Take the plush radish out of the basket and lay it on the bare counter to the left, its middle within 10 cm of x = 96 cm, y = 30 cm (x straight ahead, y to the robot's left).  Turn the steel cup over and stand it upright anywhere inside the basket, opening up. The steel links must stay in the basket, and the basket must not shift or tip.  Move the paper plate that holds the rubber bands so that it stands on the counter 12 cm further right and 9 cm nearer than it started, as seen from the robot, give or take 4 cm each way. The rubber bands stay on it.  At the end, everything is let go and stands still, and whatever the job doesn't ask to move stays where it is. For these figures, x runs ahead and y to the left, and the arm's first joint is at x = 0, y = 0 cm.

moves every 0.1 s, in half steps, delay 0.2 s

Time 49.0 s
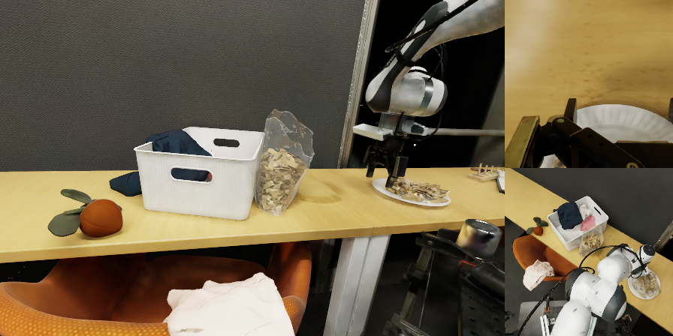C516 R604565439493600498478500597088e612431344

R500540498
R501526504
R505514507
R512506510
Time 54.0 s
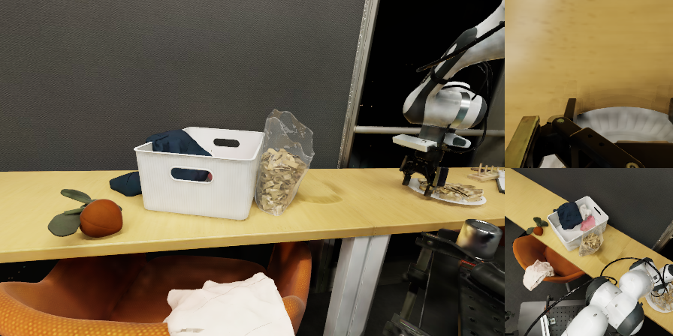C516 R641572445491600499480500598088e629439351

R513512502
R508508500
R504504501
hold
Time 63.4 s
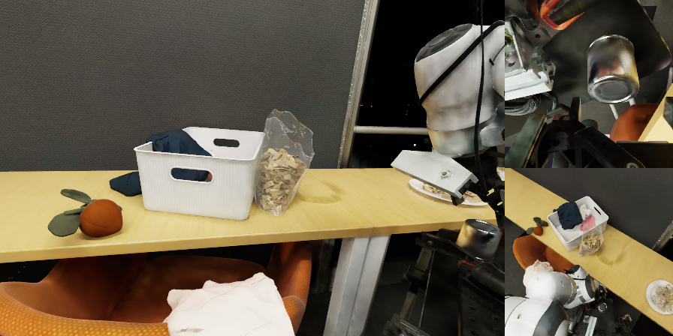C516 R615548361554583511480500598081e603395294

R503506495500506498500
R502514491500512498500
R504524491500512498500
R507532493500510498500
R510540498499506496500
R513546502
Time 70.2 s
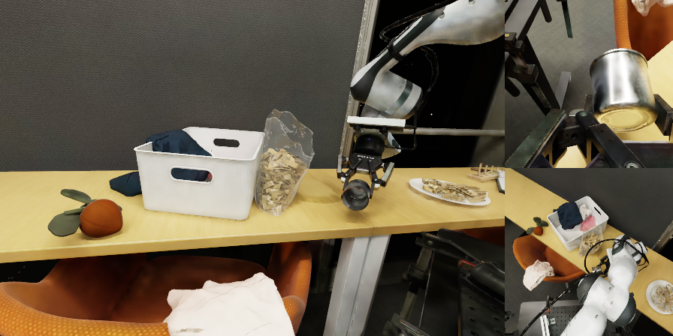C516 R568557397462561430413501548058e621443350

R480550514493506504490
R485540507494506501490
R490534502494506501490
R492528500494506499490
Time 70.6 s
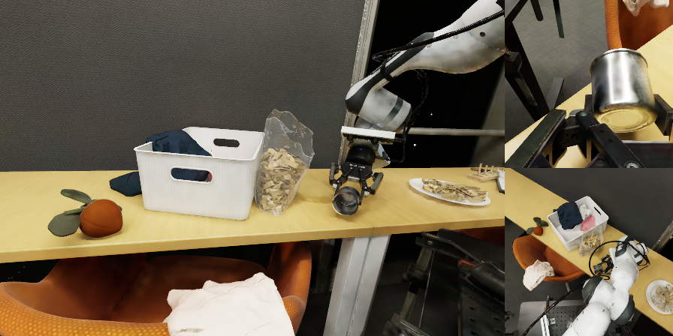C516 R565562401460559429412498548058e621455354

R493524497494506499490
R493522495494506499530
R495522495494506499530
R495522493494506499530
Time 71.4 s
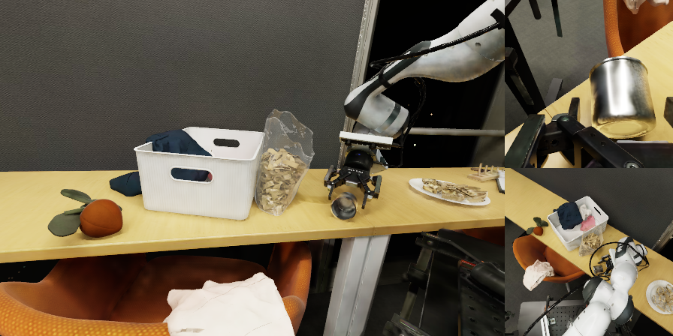C516 R565565400460557429413499549085e621459354

R502448510540496443500
R508436500555490428500
R512424487564486420500
R517430474574484422500
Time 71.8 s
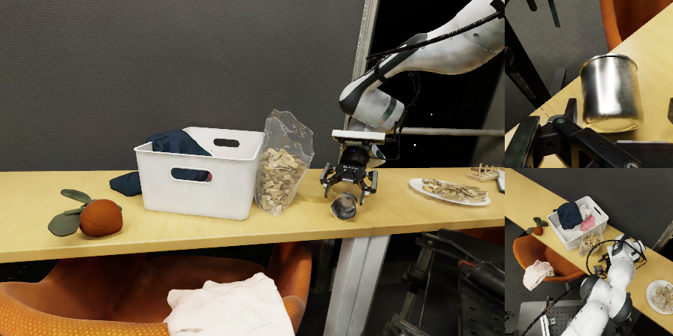C516 R562563404471571436414509550088e615450350

R523442463579484427500
R529460453585482436500
R531472449588478442500
R530480447591476447500
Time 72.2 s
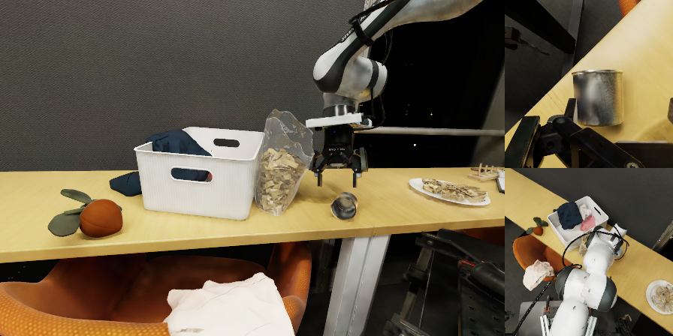C516 R559556404507594466416524549088e600430336

R524482446592474451500
R516486448589474458500
R509490451589474464500
R506496458586478471500
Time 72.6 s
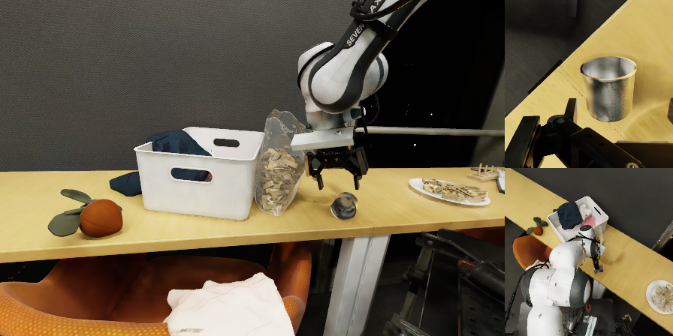C516 R560556400538591513418527551088e586420316

R505506466585480475500
R504518477584482479500e385592333
R501530485584482483500e387630331
R501532494575482487500
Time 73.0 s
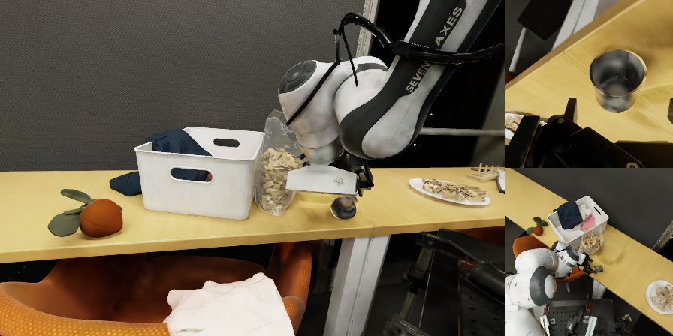C516 R560555394550568553418517555088e571424295

R500530500567482489500
R502520508549484490500
R501508516535488493500
R502496518519492494500
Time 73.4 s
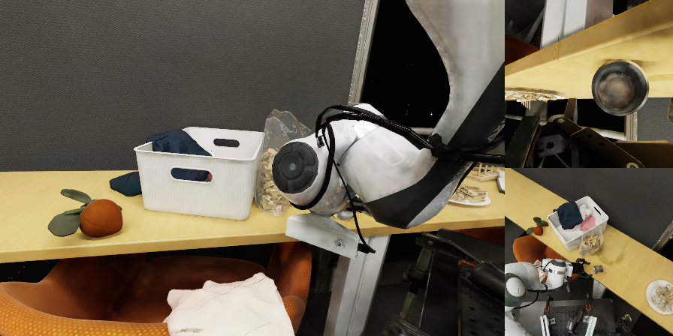C516 R560561391550542576416503554088e559440276

R501488516509494496500e496524480
R504486511e500504488
R505486505
R506490499
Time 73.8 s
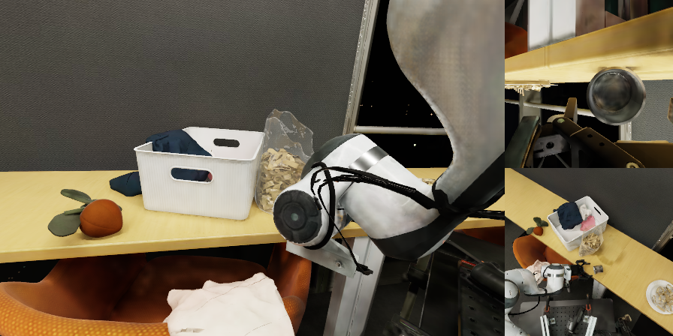C516 R559562393549534580415500552088e556450270

R505494495
R507498493
R507500493
R505502495
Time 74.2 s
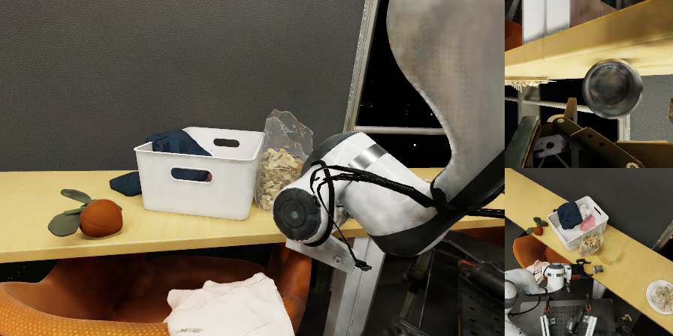C516 R559560394549533581414499552088e556450269

R504502497
hold
hold
hold
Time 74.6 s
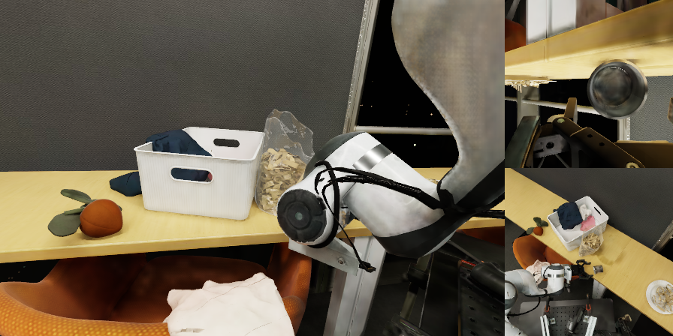C516 R560561393548533581414500551088e556450269

hold
hold
hold
hold
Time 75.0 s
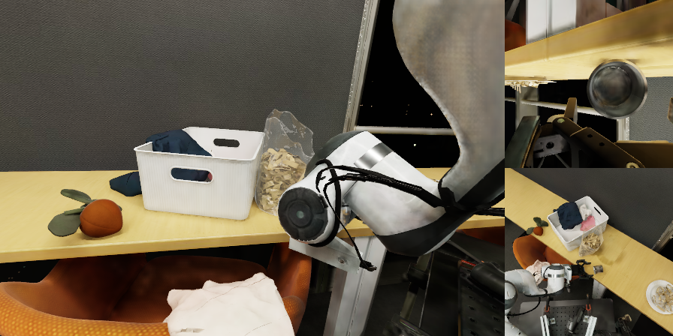C516 R560561393548534581414500551088e556450269

hold
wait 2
R505506505
R510508510500498500500
R517514523
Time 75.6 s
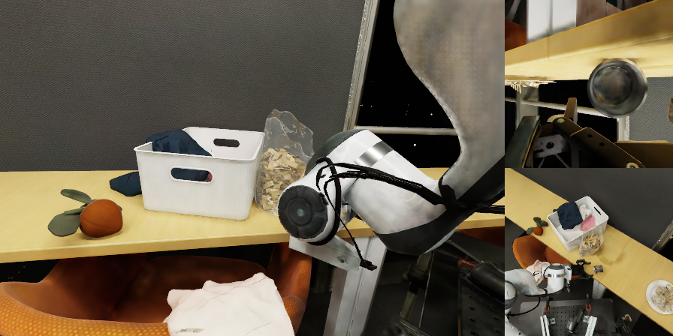C516 R560560393548534581414500551088e557449269

R525520534500496502500
R525520542e490550502
R526520546e490562500
R518518539506498501500
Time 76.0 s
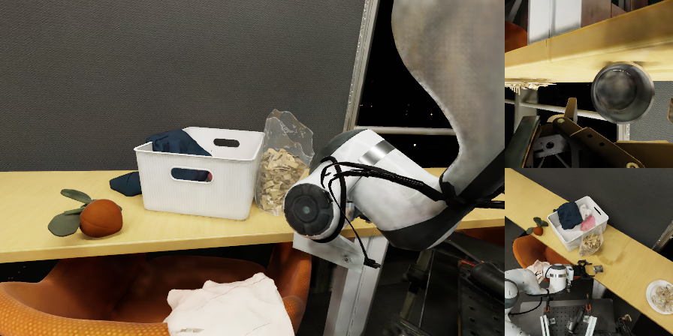C516 R563562395547536580414502550088e556450271

R510516531506498499500
R502512520506498501500
R495508515506500501500
R491506514506500501460e496544478
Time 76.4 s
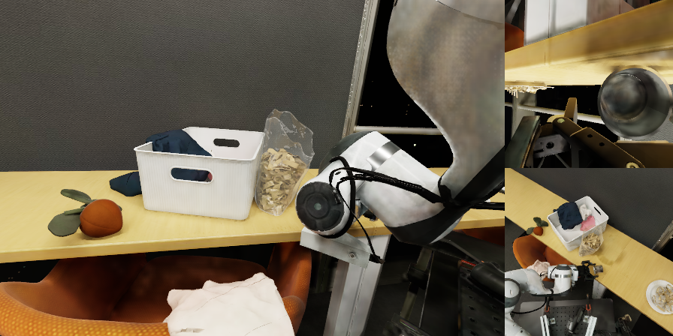C516 R567564400547536581413502549088e556453272

R490504512506500501460e495544476
R488504513506498501460
R488502513508496500460
R490502510508496498460
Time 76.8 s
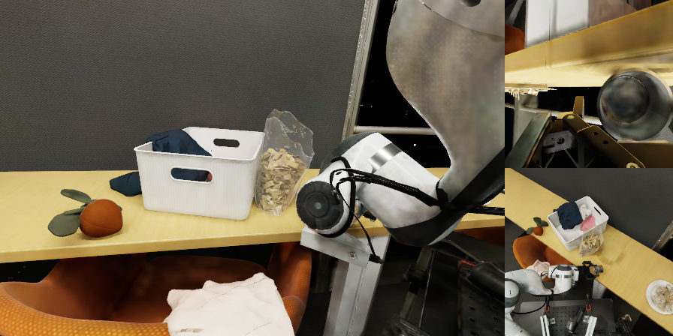C516 R567564400547537580414501550071e555455272

R493504507506498499460
R495492503502500500460
R496480499500500500460
R493448493e507458484
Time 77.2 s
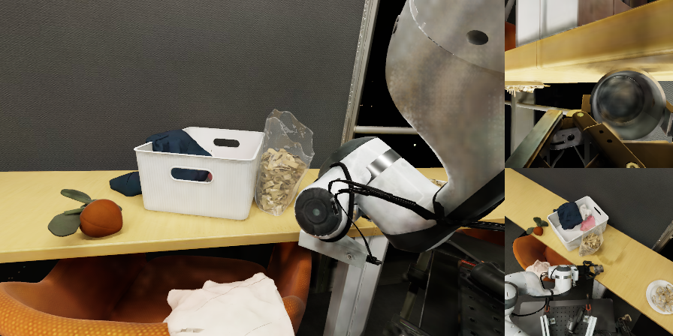C516 R566564401546533582413500549063e555459268

R489418486496504503490
R464392460489512515490
R442378432481520526490
R422370407473528536490
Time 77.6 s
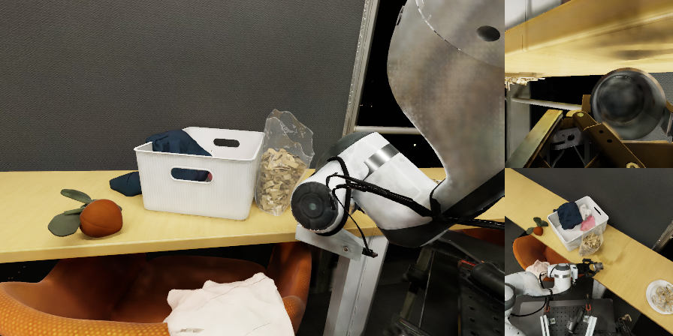C516 R562558403545532584412499548063e556457267

R413364391467534541490
R412364385464536544490
R410368386462538546490
R404380407461540551490
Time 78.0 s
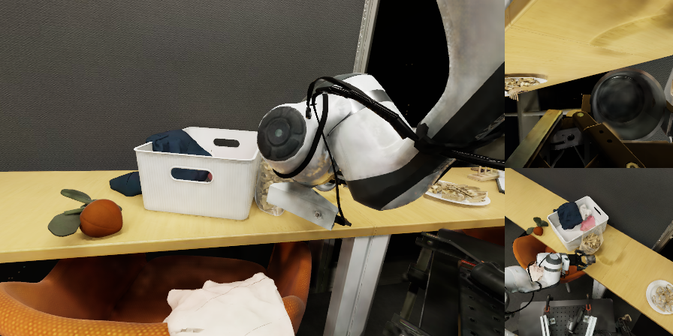C516 R547541395545544578417488555063e561438265

R398394429460540553490
R391416467455544560490
R384430501454548566490
R377444539451552573490
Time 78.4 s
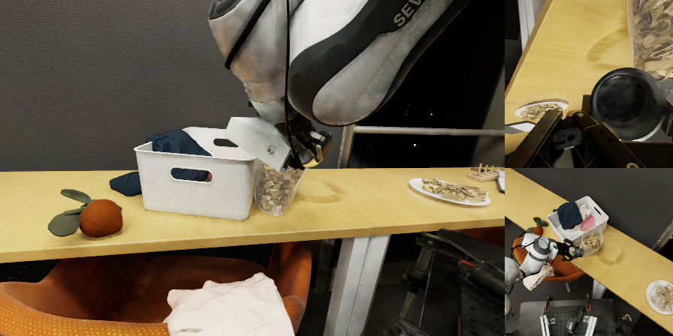C516 R529525383542566562432477570063e570419269

R372452562452554577490
R368458573450554577490
R362460575450554577490
R367476571455550570490
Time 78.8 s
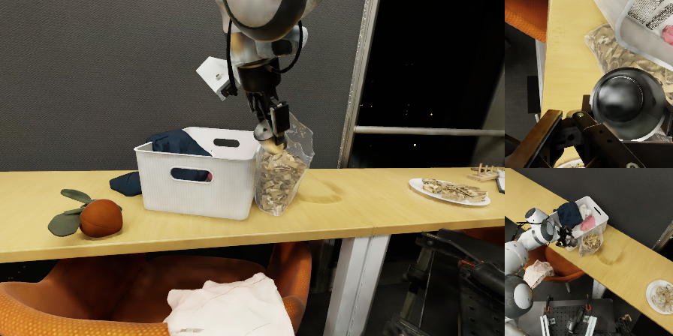C516 R508519389519593533466475591063e574417287

R371494569460546565490
R393530558466536552490
R410558551471530540490
R431584544477522529490
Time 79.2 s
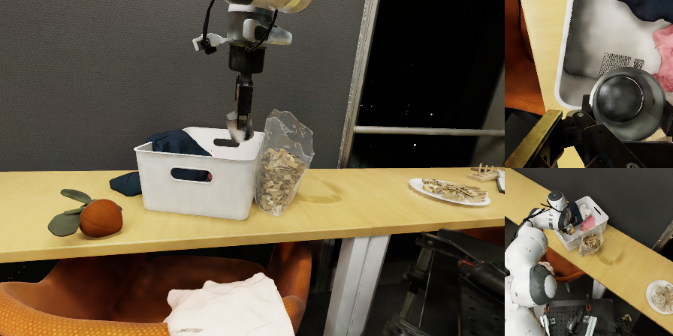C516 R490518400489599512496487599063e574424304

R443600542484518524490
R453592540489514518490
R460580536493512516490
R465548529495508513490
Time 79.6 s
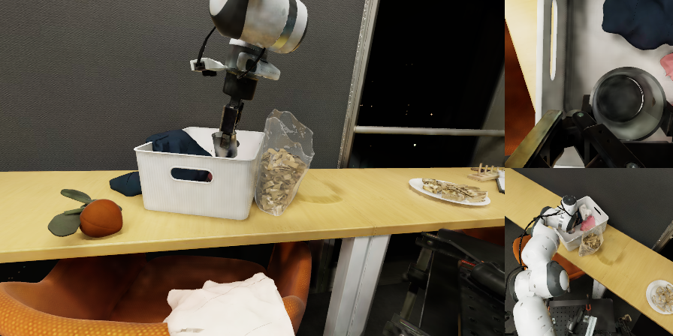C516 R484532405479598505505496600063e572435313

R470520522495508513490
R475492517496506511490
R480474512498504509490
R483466507497504507490
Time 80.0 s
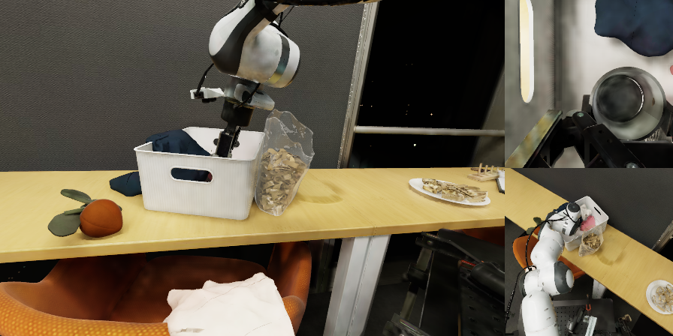C516 R481546408475597503508499600063e571446318

R485466505497504507490
R489470504497504507490
R491472504497504505490
R495476503497504505490
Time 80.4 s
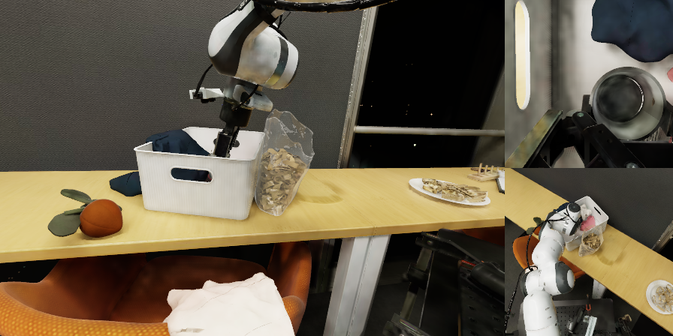C516 R480545409474596504508498600063e571447319

R498480500496504503490
R501486496
R503490493
R504494491
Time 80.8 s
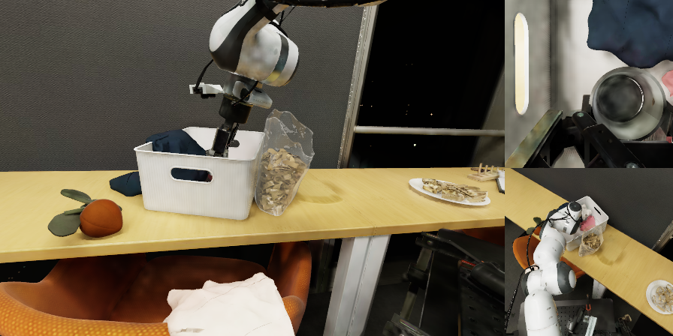C516 R479543411471596504509499600063e572447320

R506498491
R509502492
R509504494
R509502494
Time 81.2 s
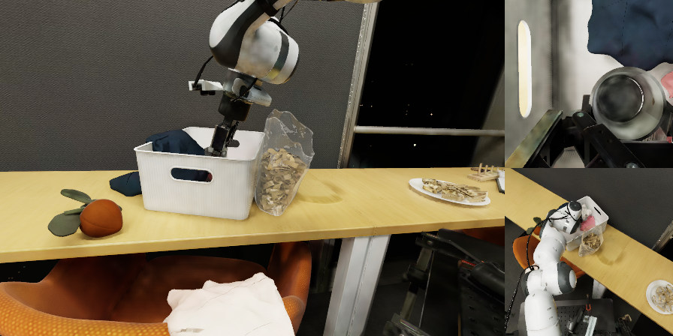C516 R478541410470595504510500599063e572447320

R507502496
R508500498
R504500499
hold
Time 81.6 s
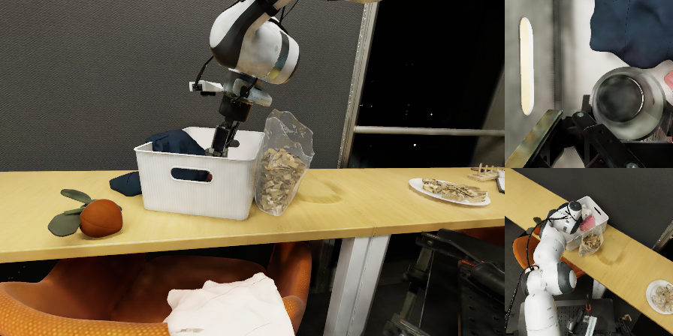C516 R479542410471596503510500599063e572446320

hold
hold
hold
hold
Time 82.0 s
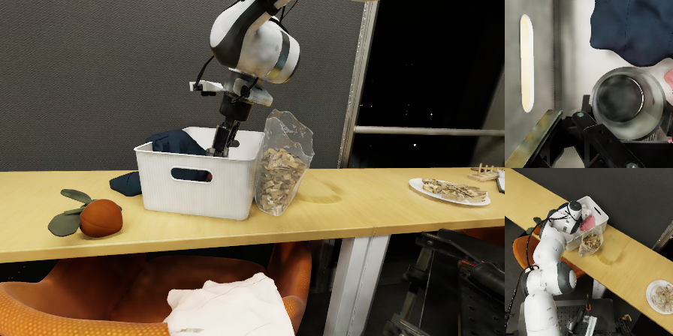C516 R479542409472596503510500599063e572446320

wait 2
R500508502
R500516502
R498538502
R494558501501500504490
R488580502
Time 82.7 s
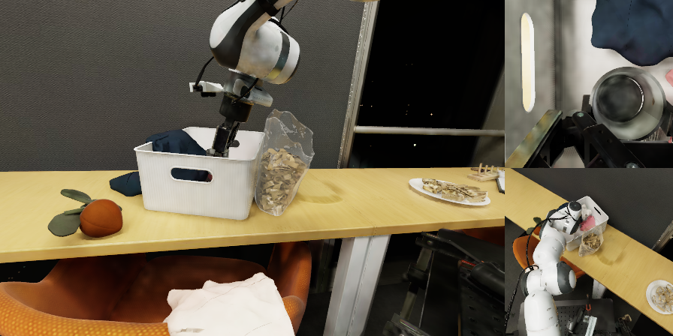C516 R480543409472596502510501599063e572447320

R483594507504500507490
R478590515504500509490
R475580519506500509490
R472560522504500511490
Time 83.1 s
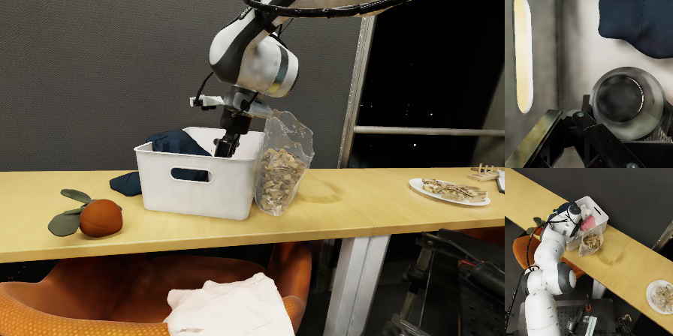C516 R481553407474597501511502599063e571450320

R470546524504500511490
R470532524504500511490
R470524524504500511490
R472518522504500511490
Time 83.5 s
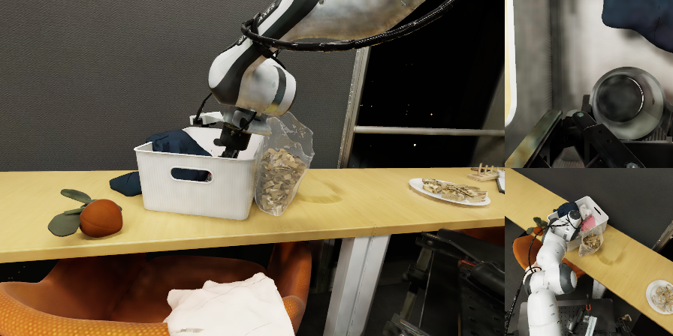C516 R481561407474597501510501599063e570455321

R473514520504500511490
R475512519504500511490
R475512519504500511490
R477512519504500511490
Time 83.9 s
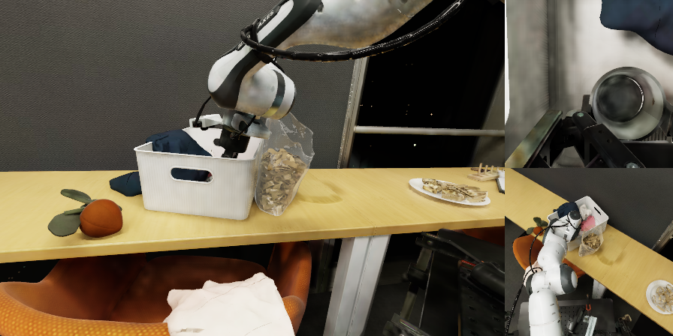C516 R480561407474597502510501599063e570457322

R477512519504500509490
R481510516504500509490
R484506513503498505490
R487500507
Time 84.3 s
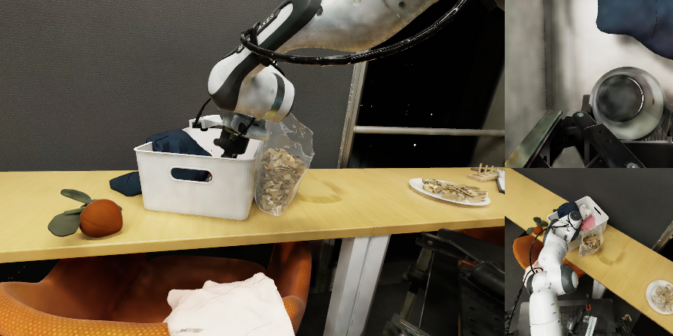C516 R479562408472596503511501599063e571458322

R493496504
R496498499
R499498496
R503498495
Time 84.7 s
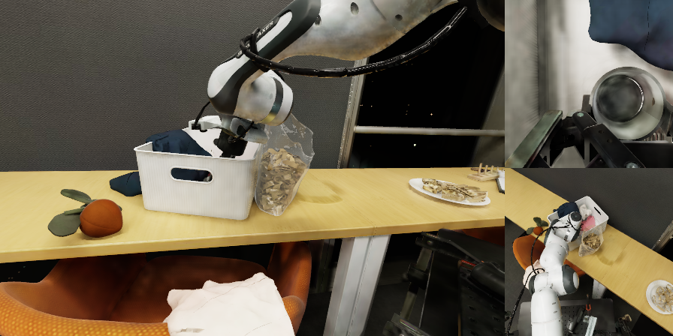C516 R477563410469595504510499599063e571461323

R504498497
R504498497
R504498497
R504498497
R504498497
R504498497
R504498497
R504498497
R504498497
R504498497
R504498497
R504498497
R504498499
